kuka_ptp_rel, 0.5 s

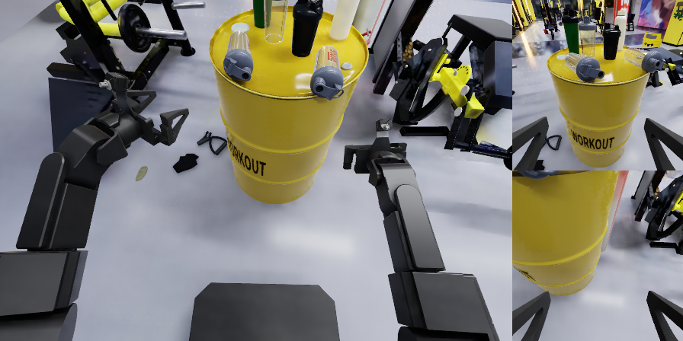R joints -5 8 -1 -87 0 1 35, 603 -268 -16, 84 -8 -54, -2 -99 12, 99. L joints 9 -25 3 94 33 -33 -26, 602 237 140, 83 -53 -18, -54 -84 0, 99. Torso joints 20. Base. Camera 218 29 501, 51 2 -86, 2 -100 -1

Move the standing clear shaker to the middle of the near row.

L: PTP_REL {A1 0.00, A2 0.05, A3 0.00, A4 -0.02, A5 -0.01, A6 -0.01, A7 0.02}
L: GRIP(98.9)
SET_base({forward 21.9, left 10.1, turn_left -1.50})
